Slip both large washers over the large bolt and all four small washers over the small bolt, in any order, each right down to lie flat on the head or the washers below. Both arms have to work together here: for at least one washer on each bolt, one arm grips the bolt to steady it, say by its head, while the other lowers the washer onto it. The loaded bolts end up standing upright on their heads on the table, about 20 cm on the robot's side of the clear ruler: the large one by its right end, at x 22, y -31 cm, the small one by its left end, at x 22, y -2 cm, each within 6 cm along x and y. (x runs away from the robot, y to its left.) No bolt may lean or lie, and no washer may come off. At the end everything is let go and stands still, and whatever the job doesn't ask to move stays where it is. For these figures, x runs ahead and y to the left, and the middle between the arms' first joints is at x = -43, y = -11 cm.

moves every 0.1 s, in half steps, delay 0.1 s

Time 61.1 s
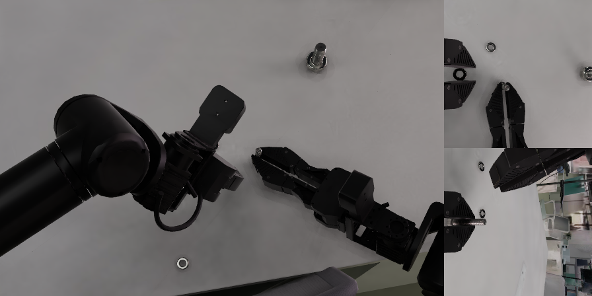C571 R516751334422529555557500582009e627693253 L505740325522593529579500439018e424663264

L527488513502500496500
L525488511
L519490510
L517490510504500498500
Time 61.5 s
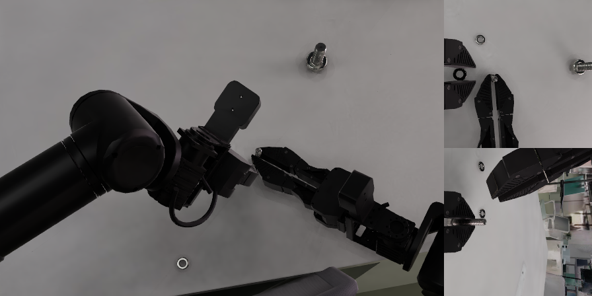C571 R516751334422529555557500582009e627693252 L509739327523593529579500439018e427663266

L515490510
L517490508
L517490510502500496500
L513492510
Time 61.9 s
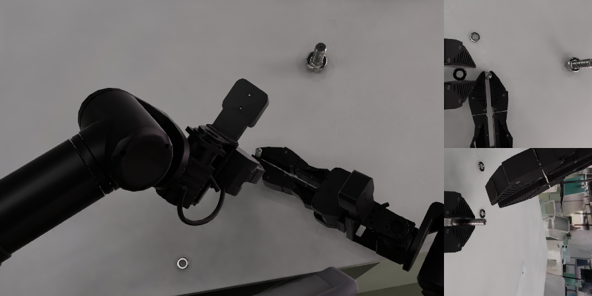C571 R516751334422529555557500582009e627693252 L511738328524592530579500438018e428663266

L507494507
L506496503
L504496502
L504496502
L504496500
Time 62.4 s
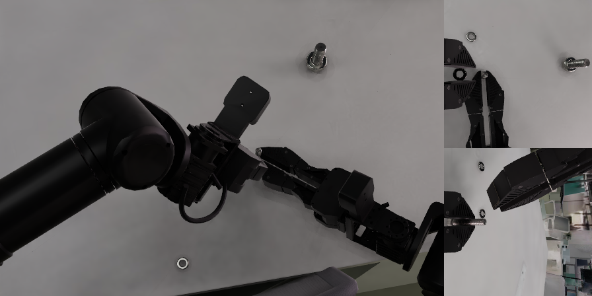C571 R516751334422529555557500582009e627693252 L512738329524592531579500439018e428663267

hold
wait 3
L505502507
L510506515
L512508519
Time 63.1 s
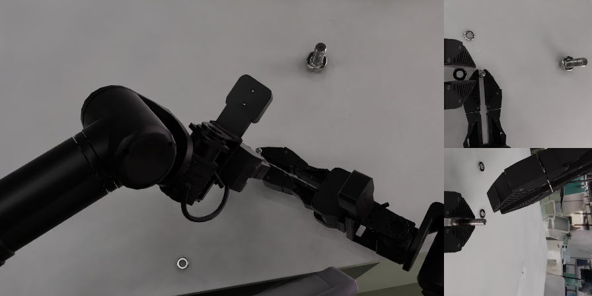C571 R516751334422529555557500582009e627693252 L514738330525592531579500438018e430663267

L510508519
L508510517
L506510517
L504508515
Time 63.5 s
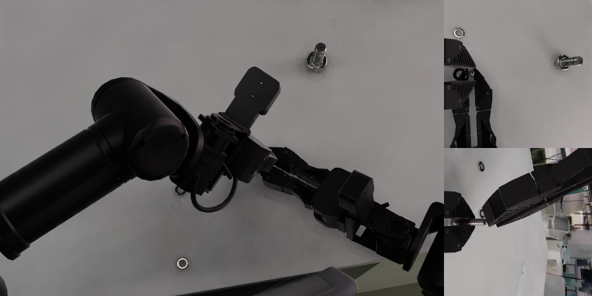C571 R516751334422529555557500582009e627693252 L516740333525592531579499439018e433663269

L503506510
L501504508
L501502508
L501502508
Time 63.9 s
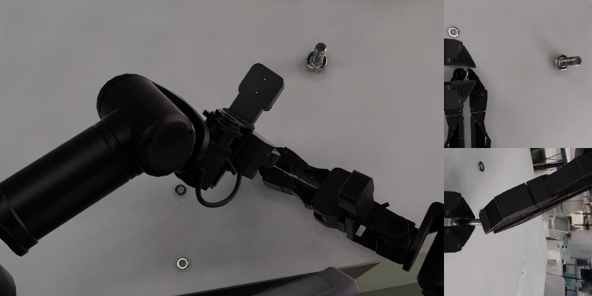C571 R516751334422529555557500582009e627693252 L517740335525592531579499439018e435663270

L499502506
L499502506
L500502504
L500504504500502502500
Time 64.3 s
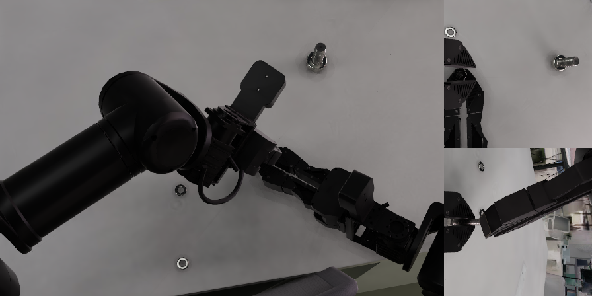C571 R516751334422529555557500582009e627693252 L518740336525592531579499439018e437663271

L500504504498502504500
L500502502493500505500
L500500502491500507500
L500502504491500509500
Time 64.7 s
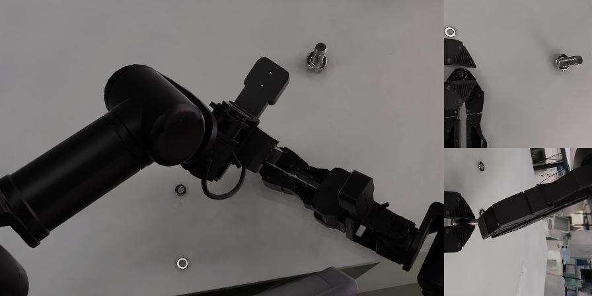C571 R516751334422529555557500582009e627693252 L518741336522594527579500438018e440662272

L498502502489500511500
L498500502491500505500
hold
hold
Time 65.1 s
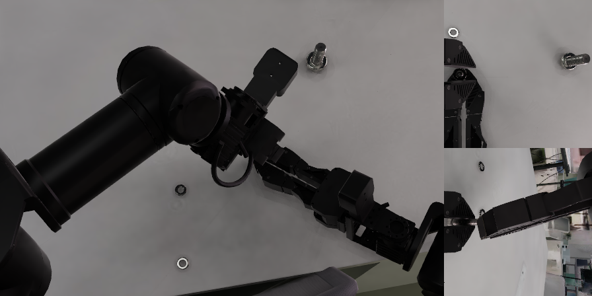C571 R516751334422528555557500582009e627693252 L518742336518596522579499438018e446659275

hold
hold
L498508502495500506500
L498516500491500509500
L498514500495500506500
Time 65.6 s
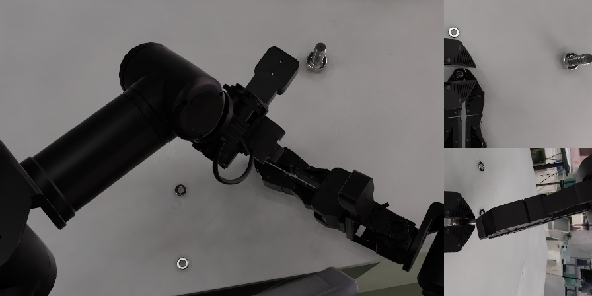C571 R516751334422528555557500582009e627693252 L518743336515597519578500438018e448659275

L498508502
R500500500500500498540 L498506500
R500500500500500498540 L498506500
R500494502502500500540 L498504500
